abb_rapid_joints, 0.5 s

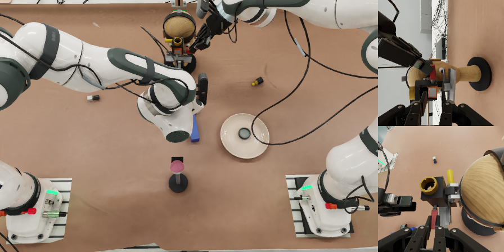R joints -3 24 41 -107 29 135 -66, 498 -53 241, -17 61 -78, 96 -8 -28, 11. L joints -27 28 -44 -119 109 102 -47, 439 -6 238, 96 -5 -28, -28 0 -96, 29. Camera -202 -9 1072, 42 -2 -91, -3 -100 1
T_ROB_R: MoveAbsJ [-2.9,24.2,40.8,-106.6,29.1,134.9,-65.8], vmax, fine, tool0;
T_ROB_R: g_MoveTo 11.4;
T_ROB_L: MoveAbsJ [-27.2,28.1,-43.9,-119.3,109.4,102.4,-46.7], vmax, fine, tool0;
T_ROB_L: g_MoveTo 29.4;

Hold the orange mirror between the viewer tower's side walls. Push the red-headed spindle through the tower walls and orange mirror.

T_ROB_R: MoveAbsJ [-1.4,39.5,38.6,-87.5,28.5,113.4,-55.1], vmax, fine, tool0;
T_ROB_R: g_MoveTo 0.0;
T_ROB_L: MoveAbsJ [-26.5,24.3,-44.9,-123.3,108.3,102.7,-48.0], vmax, fine, tool0;
T_ROB_L: g_MoveTo 29.1;
